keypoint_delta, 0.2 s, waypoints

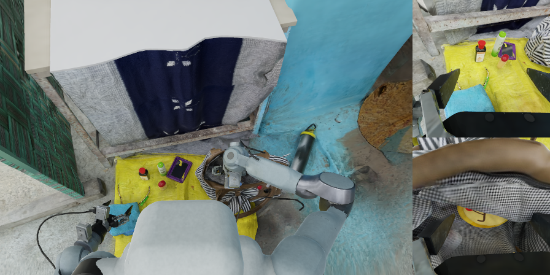R 107 1355 440, -5 99 12, -100 -5 2, 101. L -327 1252 287, 29 57 76, 96 -17 -24, 96. Camera 1483, 1 91 42, 100 -1 0

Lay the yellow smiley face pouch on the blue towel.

R500516499496500499505501499 L501499500498503499498501500
